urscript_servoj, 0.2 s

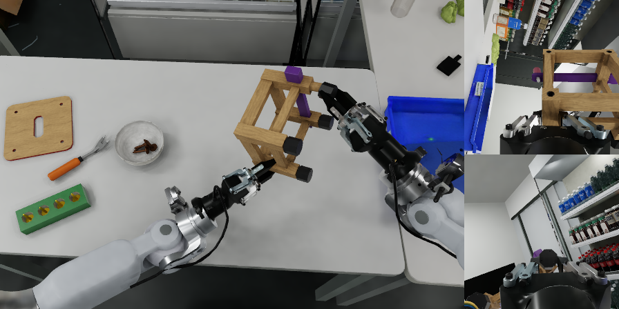R joints 8 23 -65 101 100 27 -23, 583 -127 345, 64 73 25, 76 -56 -32, 28. L joints 30 -48 40 -95 -143 8 30, 512 -51 186, 54 -80 28, -2 32 95, 24. Camera 167 14 896, 45 3 -89, 7 -100 0
servoj([0.1482, 0.4005, -1.1274, 1.7582, 1.7467, 0.4671, -0.4030]) # right
rq_move(176) # right
servoj([0.5253, -0.8439, 0.6987, -1.6660, -2.4903, 0.1371, 0.5242]) # left
rq_move(187) # left

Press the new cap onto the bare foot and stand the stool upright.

servoj([0.1426, 0.3848, -1.1281, 1.7765, 1.7352, 0.4852, -0.3848]) # right
rq_move(255) # right
servoj([0.5250, -0.8450, 0.7003, -1.6672, -2.4880, 0.1406, 0.5233]) # left
rq_move(255) # left
